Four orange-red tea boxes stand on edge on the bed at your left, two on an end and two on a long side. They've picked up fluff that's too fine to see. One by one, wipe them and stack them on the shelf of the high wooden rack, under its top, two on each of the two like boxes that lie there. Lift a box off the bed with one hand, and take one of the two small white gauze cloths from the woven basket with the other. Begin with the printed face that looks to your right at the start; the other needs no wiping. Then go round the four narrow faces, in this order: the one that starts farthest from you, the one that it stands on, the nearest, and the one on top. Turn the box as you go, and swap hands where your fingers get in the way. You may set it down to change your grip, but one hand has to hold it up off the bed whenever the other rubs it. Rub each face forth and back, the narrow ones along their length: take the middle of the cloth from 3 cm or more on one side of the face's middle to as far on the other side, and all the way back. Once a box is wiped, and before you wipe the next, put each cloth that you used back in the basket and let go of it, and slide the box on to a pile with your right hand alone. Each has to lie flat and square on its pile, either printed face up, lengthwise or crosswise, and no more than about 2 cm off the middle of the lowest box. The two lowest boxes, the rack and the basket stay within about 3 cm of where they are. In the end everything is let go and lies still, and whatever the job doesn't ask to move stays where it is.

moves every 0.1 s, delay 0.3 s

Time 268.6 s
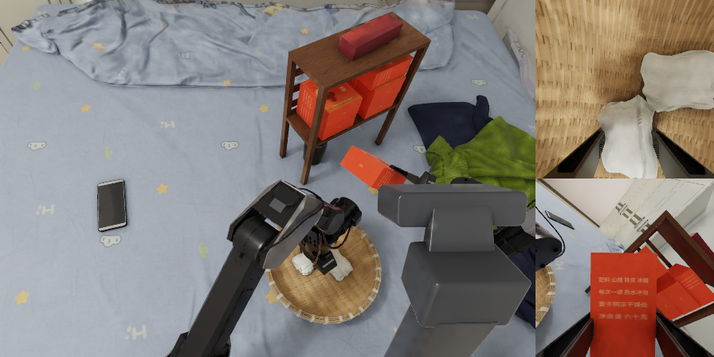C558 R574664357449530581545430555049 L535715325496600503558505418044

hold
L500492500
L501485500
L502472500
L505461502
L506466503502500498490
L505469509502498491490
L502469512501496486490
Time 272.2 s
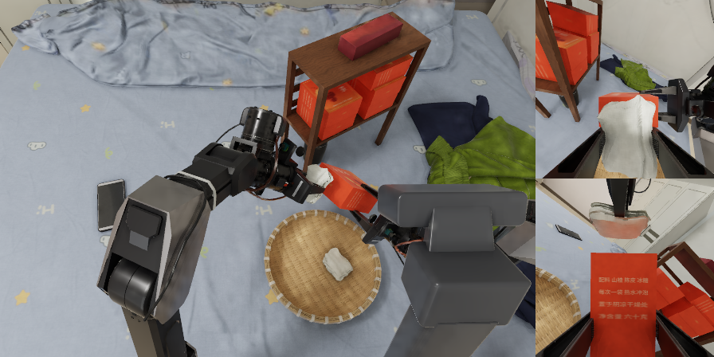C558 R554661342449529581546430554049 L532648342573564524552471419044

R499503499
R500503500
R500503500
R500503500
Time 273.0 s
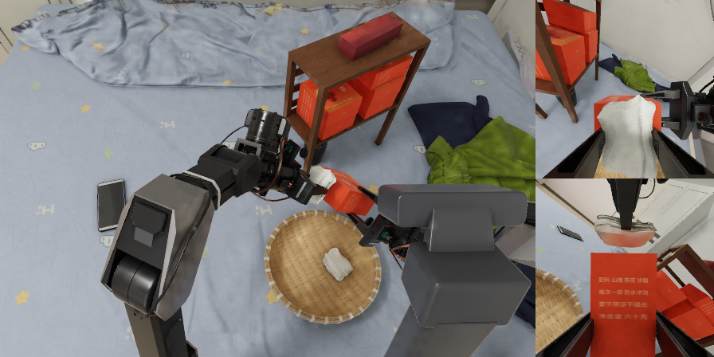C558 R553661341449529581545430555049 L533649342573564523551471419044

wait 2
L498510511
L496520522
L496519519
L496516518
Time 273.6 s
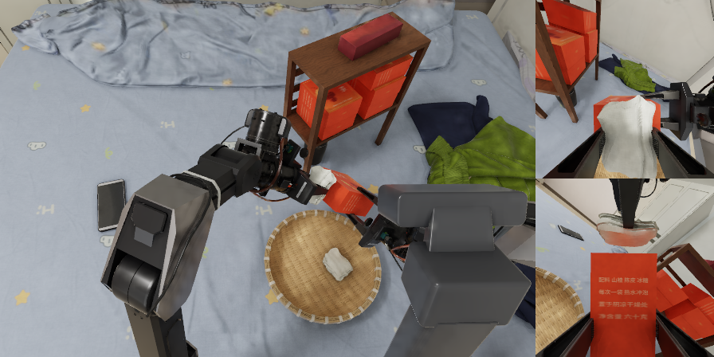C558 R553662341449530580545430555049 L533649343573564523551471419044

L497512520
L499510518
L503511512
L507503497
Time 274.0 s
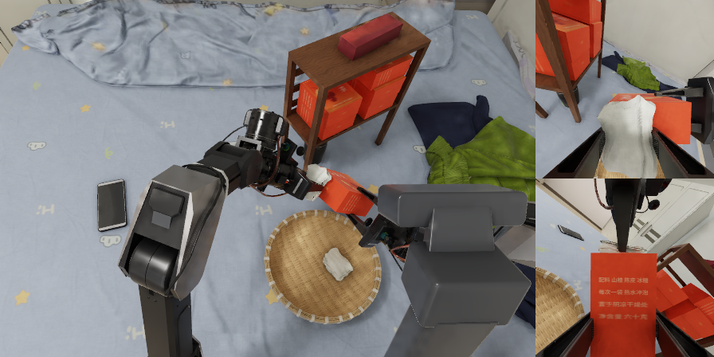C558 R553662341449530580545430555049 L532656349573565523551471419044

R498498499 L510497486
R498498498 L516491474
R498497499 L521486466
R498497499 L517488473
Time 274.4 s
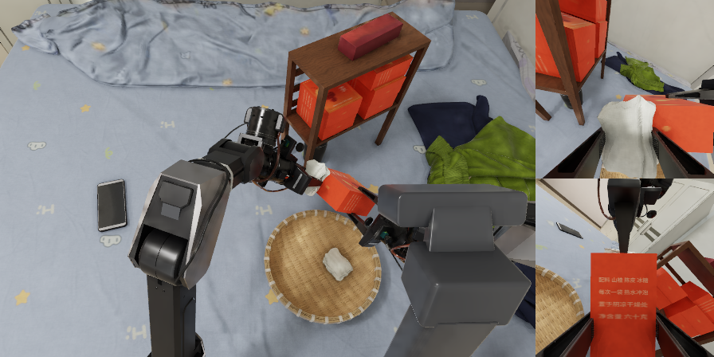C558 R553663342450531581545429554049 L533658352572565525553472420044

R498497499 L516489473
R499497500 L517489470
R500497501 L515491475
R499497500 L511494480499503499490
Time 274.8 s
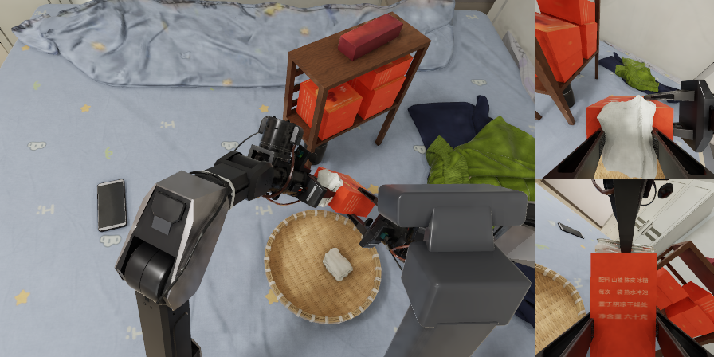C558 R553663341450531581545429555049 L538655343571565525554472420044

R500498501 L509497484
L503501495
L496506507
L488512521
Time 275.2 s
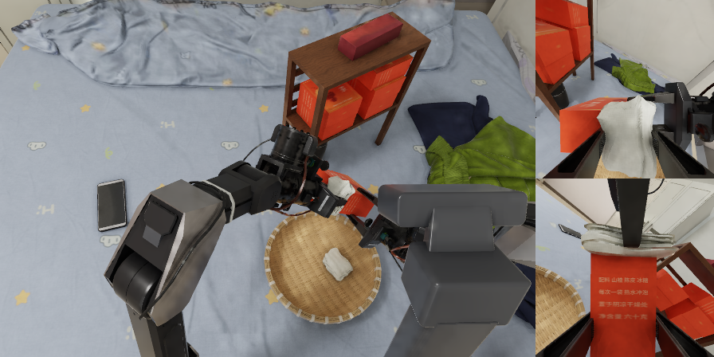C558 R553662341449530580545429555049 L543651337572565526554472421044

L482517531
L485516526499498502490
L485517526499498502490
L484516528
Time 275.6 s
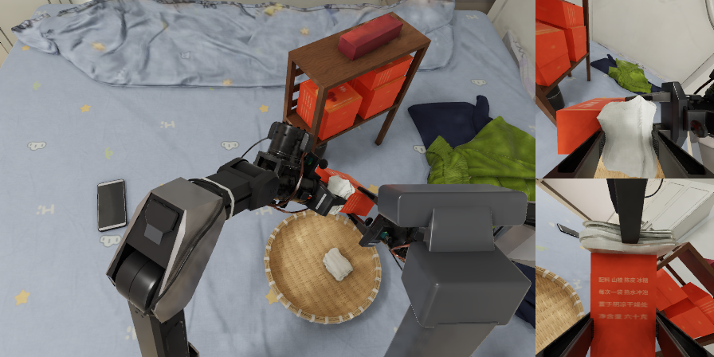C558 R553662342450530581545429554049 L540652341574563523550471418044

L485515526
L489513520
L490511516
L488504510
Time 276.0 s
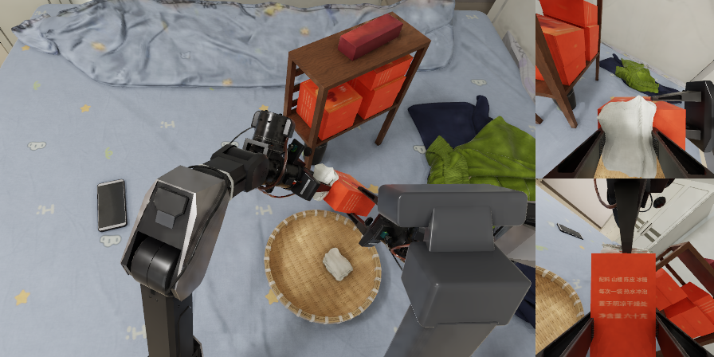C558 R553662342450530581545429554049 L535656350573564524551471419044

L487498503
L488490496
R502501501 L487484492
R510499509504501494490 L488489487500500505490
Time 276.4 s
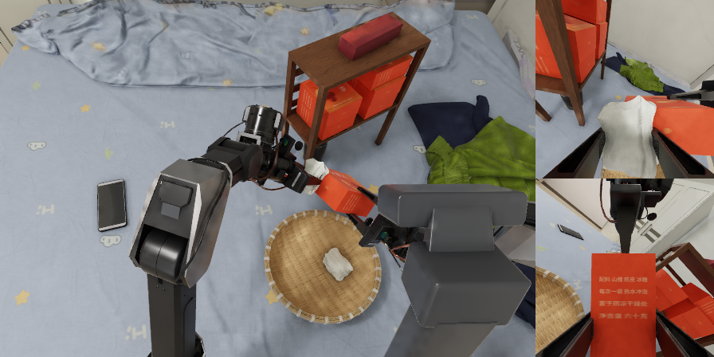C558 R552662341448530580545430555049 L531658353572565523552471420044

R517497516508501490490 L488498483499500510490
R520490524512501489490 L494510481498502514490
R520484527514499488490 L499519479497503516490
R518480529514499489490 L504526479496503517490
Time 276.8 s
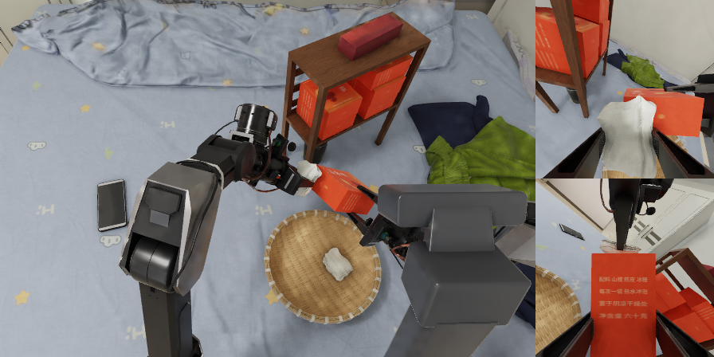C558 R554660343449527582540423551049 L526656349567571523555473421044

R518478530514500489490 L507531479495503517490
R513486520509501493490 L507524485495502511490
R511488519508501494490 L507525486495502511490
R510486521510499491490 L507530486496502514490
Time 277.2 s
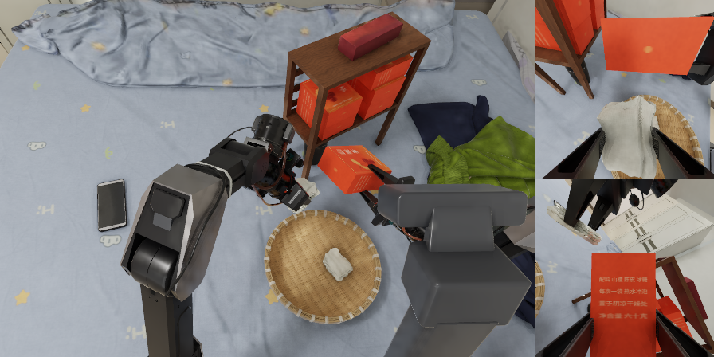C558 R559653353450518584526410535049 L526664342551584519559483421044

R510487520509500492490 L509527486496503512490
R512487519509500492490 L509529486496502512490
R510487519510499491490 L509532486496502514490
R509487518509500492490 L510530486496503512490
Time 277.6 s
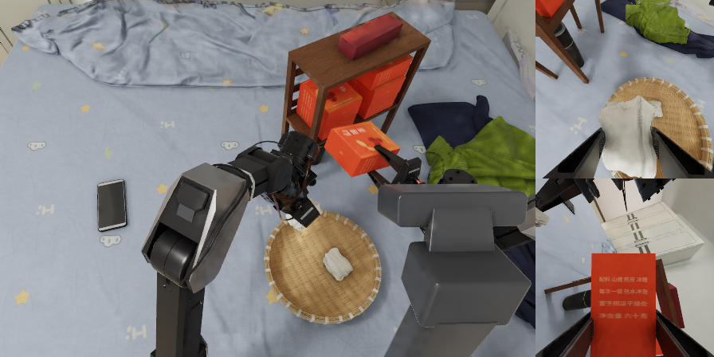C558 R563646360450511586517404521049 L528674337535593513560489421044

R509490516507500493490 L509532486496502512490
R507492514507499493490 L508533486497502514490
R507493513506500494490 L509530486497502512490
R505498508503501497490 L509533486497502511490
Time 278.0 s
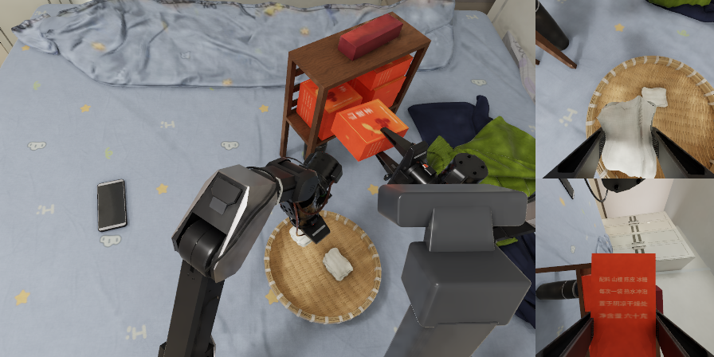C558 R565640367448503585504400506049 L531687331516598508560497420044

R503504504 L507534487498502511490
R501506502 L506527489498502508490
R501506501 L503525493498501504490
R501506501 L500522499
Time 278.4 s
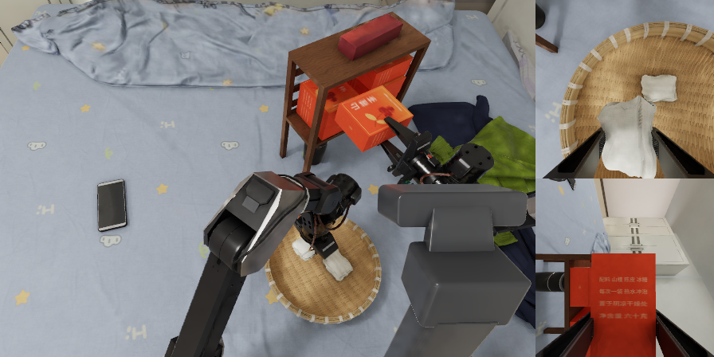C558 R567636370448499585500400499049 L534699327500600505559504419044

R501507502 L498520501
R501506501 L497516501
R501504501 L497513501
L497511501
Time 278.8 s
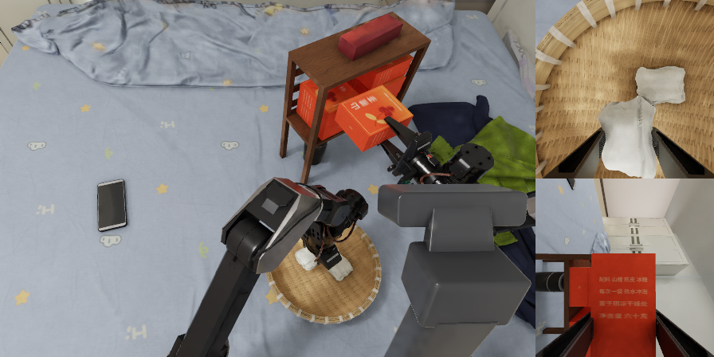C558 R567637370448499585500400499049 L536707325497600504558505419044

L497510501
L497509501
L498508501
L498508501
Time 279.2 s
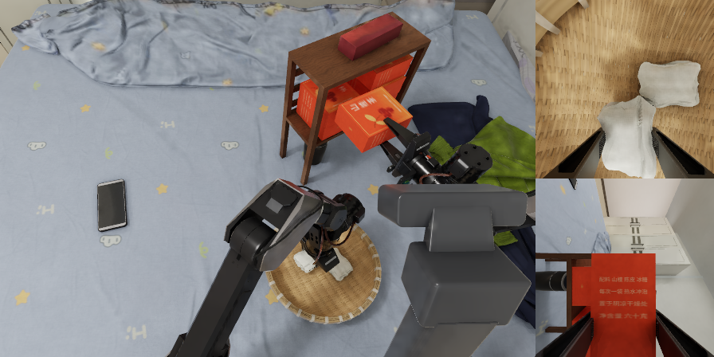C558 R567638371448500585500400500049 L535711325496600504558505419044

L498508501
L497505501
L498502501
L498501501
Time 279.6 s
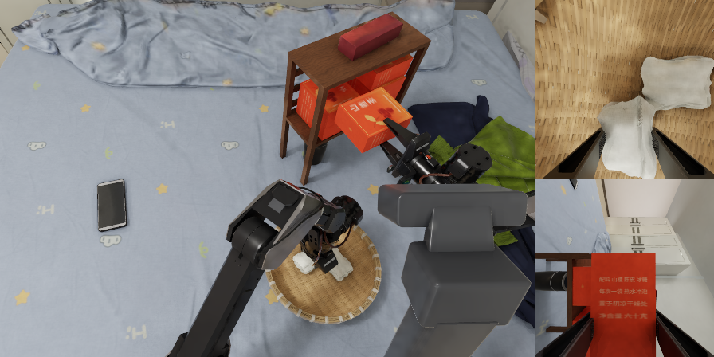C558 R567638371448500585500400500049 L535714325496600504558505419044

hold
hold
hold
hold
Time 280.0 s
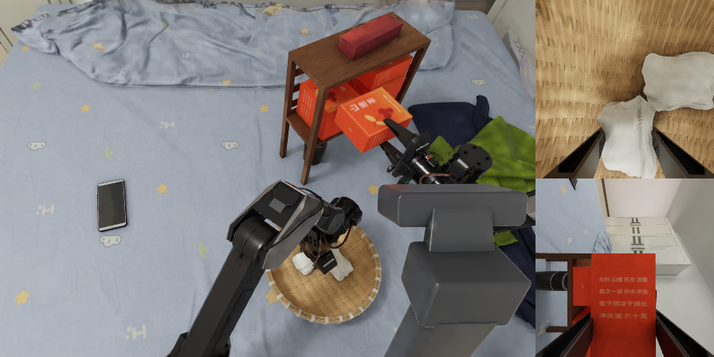C558 R567638371448500585500400500049 L535715325496600504558505419044

hold
hold
hold
L500499500500500500519
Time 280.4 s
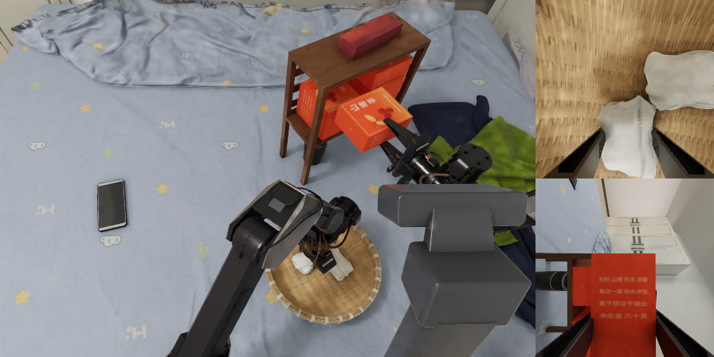C558 R567638371448500585500400500049 L535715325496600504558505419044

L500499500500500500519
L501499500500500500516
hold
hold
hold
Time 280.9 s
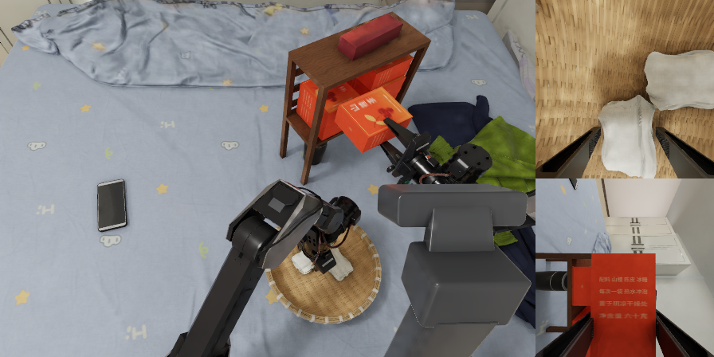C558 R567638371448500585500400500049 L535715325496600504558505419061

hold
R492501513500498501490 L501491500
R484501525500496501490 L501482500
R489501520 L502485501
R488506521 L504478501
R484505527 L502471500
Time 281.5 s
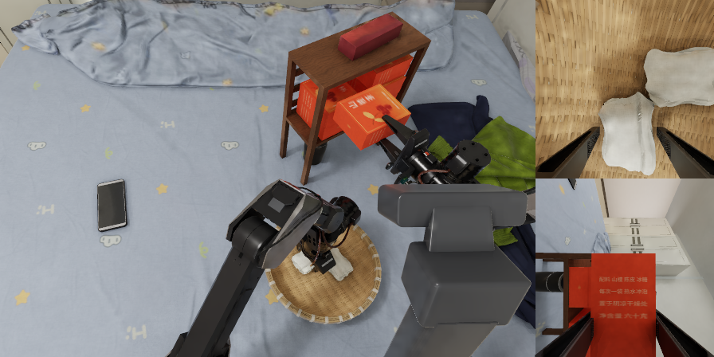C558 R564636375446498584500400498049 L534713325494600502558505419062

R485501525 L503472501
R485504523 L493472504
R484505525 L481473504
R487504520 L482478503
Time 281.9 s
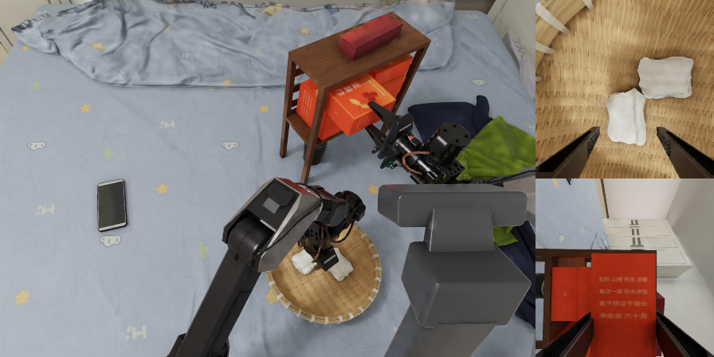C558 R559637384446499584500400499049 L535704325495600502558504419062

R491505513 L477479504
R493505510 L471479502500500499500
R494503509 L469481501
R496504506 L469479502
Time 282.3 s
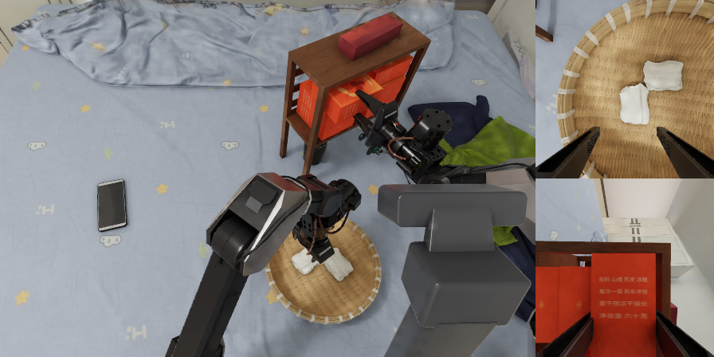C558 R555638391446499584500400499049 L529697326496600504558505419062

R497505503 L468480500
R498506502 L468481500
R499504501500500500524 L467481500
R499503500500500500524 L465482499
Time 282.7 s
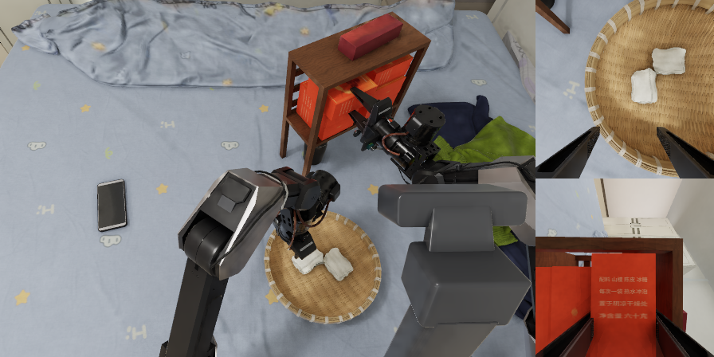C558 R553639394446500584500400499049 L517689325496600503557504418062

R499503500499500500519 L471485499
R502508493 L473486499
R506510487498501499500 L473488498
R509510482 L481492498
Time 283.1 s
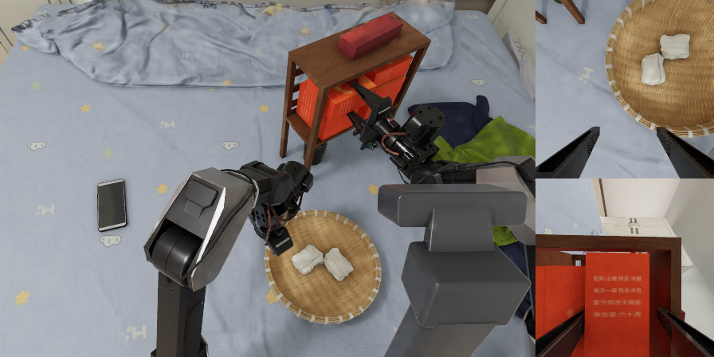C558 R553638394446497584501400497071 L505683325496600503558505418062

R510508480499502499500 L492495499
R506506487492502512500
R501505494484500524500
R499504498480499533500
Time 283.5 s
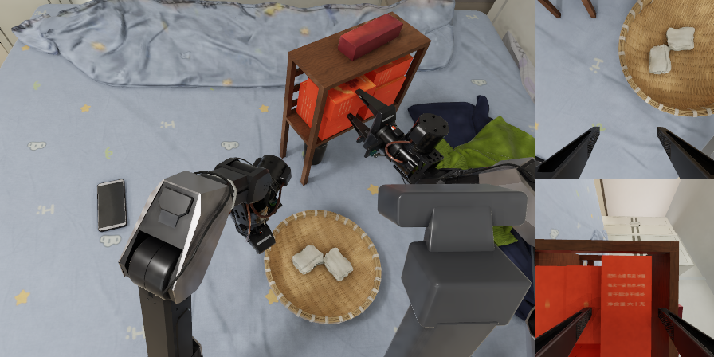C558 R557640389448498586501400498071 L498680325497600504558505419062

R499504498477499538500
R498505498476499539500
R498507498475498539500
R498507498475499539500
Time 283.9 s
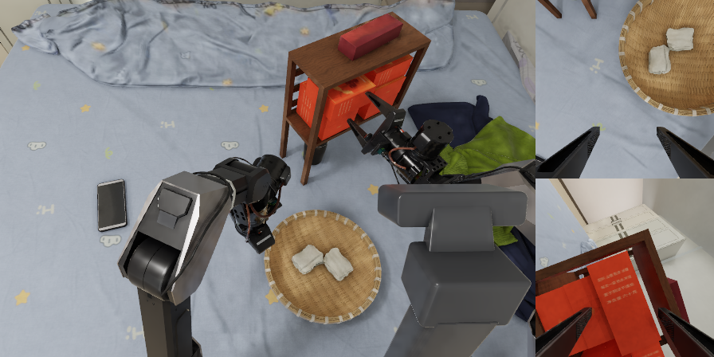C558 R557640388449497586546415525071 L498680324497600503558505419062

R499506499476499539500
R498506498479499534500
R498506499482499528500
R494507505489499514500
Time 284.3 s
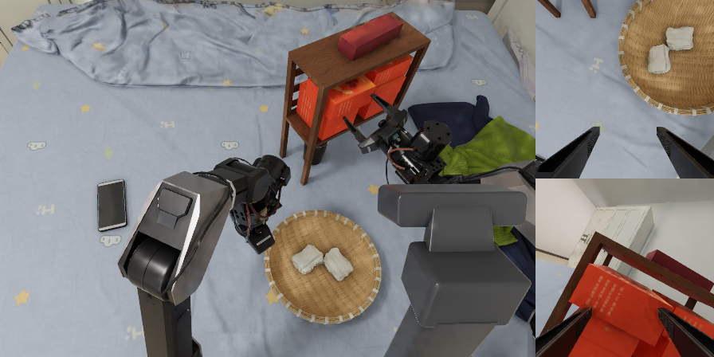C558 R557640388448498586582470549071 L498680324496600503558505419062

R491506511496499502500
R493506508
R493511508
R492512509
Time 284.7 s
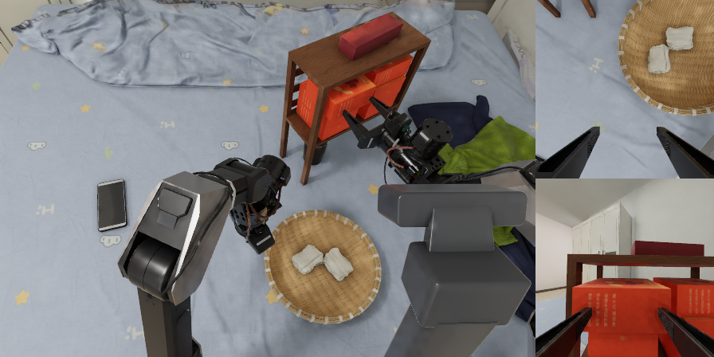C558 R556638390448497586586499552071 L498680324496600503558505419062

R492513509
R494513506
R494512505
R494512505
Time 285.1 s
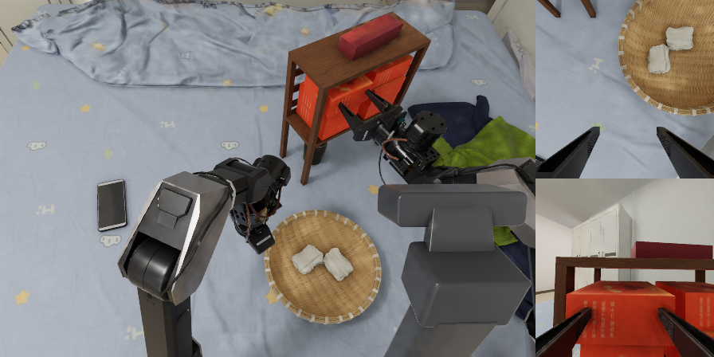C558 R554637393448496586586499552071 L498680324496600503558505419062

R493512506
R493512506
R494512505
R496512502
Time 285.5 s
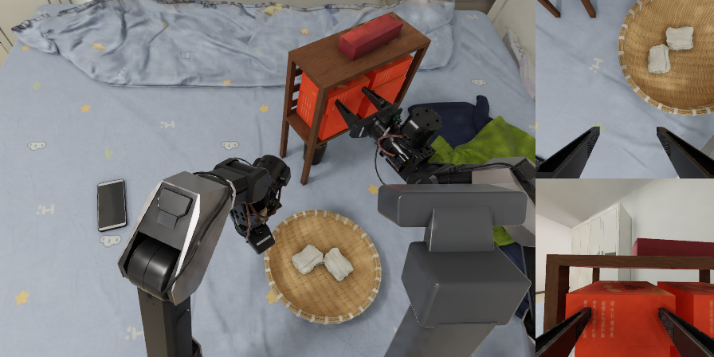C558 R553637395448497586586499552071 L498680324496600503558505419062

R497512500
R497511500
R497510499
R497510499
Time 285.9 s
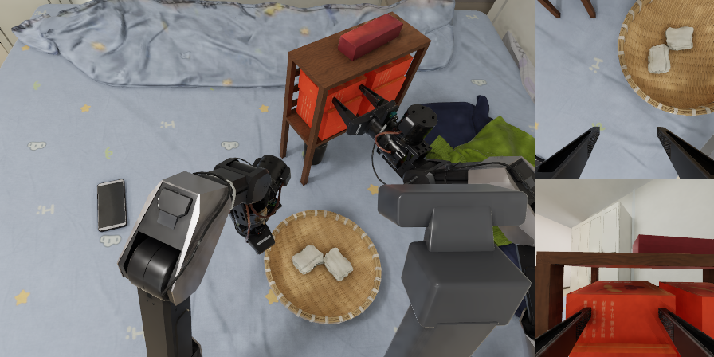C558 R552638397448497586586499552071 L498680324496600503558505419062

R498509500
R499507500
R499504500
R499502499
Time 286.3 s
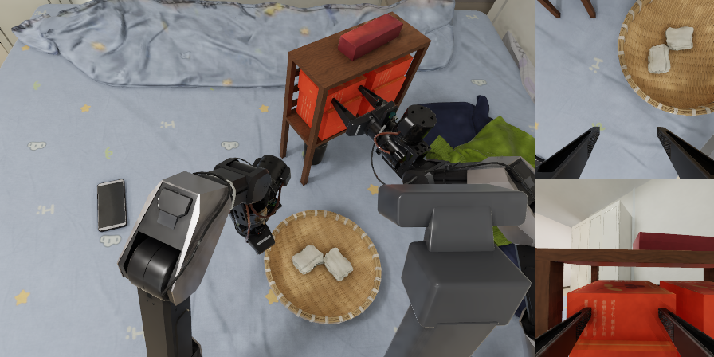C558 R552639397448498585585499552071 L498680324496600503558505419062

hold
hold
hold
hold
